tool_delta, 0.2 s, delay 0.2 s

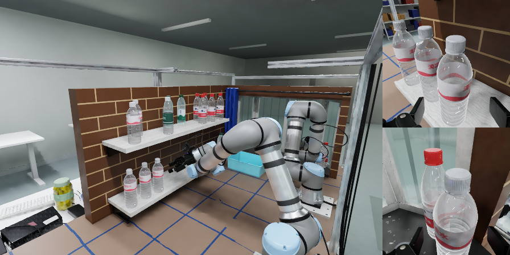R 1076 589 1588, 88 43 20, 22 0 -98, 87. L -136 516 1128, -91 42 -7, -7 0 100, 88. Camera 774, 0 22 97, 100 0 0

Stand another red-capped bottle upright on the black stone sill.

R505501454500500500501 L500500500
